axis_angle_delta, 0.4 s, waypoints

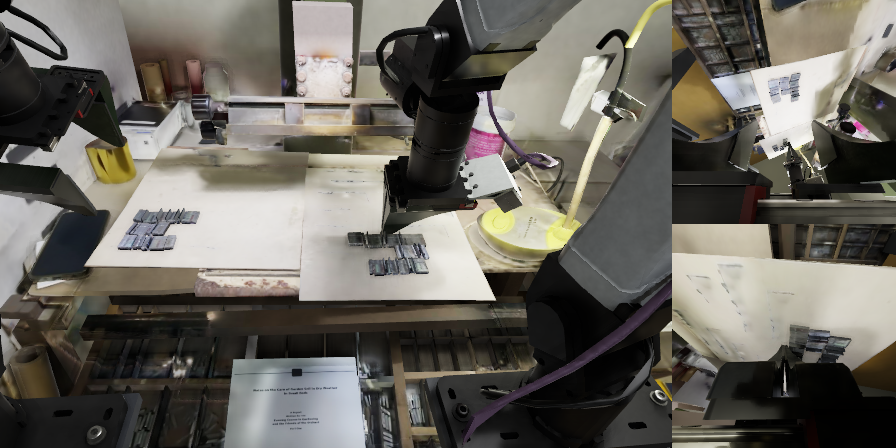R 260 -138 17, 20 -6 -98, -98 4 -20, 0. L 232 198 120, 38 3 -93, 92 -12 37, 86. Camera -162 -10 347, 79 -10 -61, -9 -100 4

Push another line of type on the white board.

right position: 0.3 0.1 0.1; rotation: 0.66 -0.08 0.74 0.2
left position: -0.3 0.0 0.2; rotation: -0.55 -0.18 -0.82 0.2; gripper: 8.7
